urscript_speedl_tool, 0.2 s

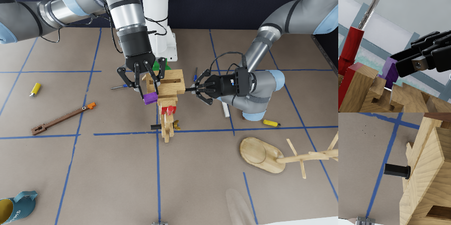R -43 373 236, 23 77 -60, 94 -2 33, 44. L 86 419 281, -99 9 -11, -14 -50 86, 0. Camera 703, 4 91 41, 100 -5 0

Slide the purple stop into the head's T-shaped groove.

speedl(in_tool([0.007, 0.006, -0.003, 0.20, -0.02, 0.21]), a=5) # right
rq_move(244) # right
speedl(in_tool([0.000, 0.000, 0.000, 0.00, 0.00, 0.00]), a=5) # left
rq_move(255) # left
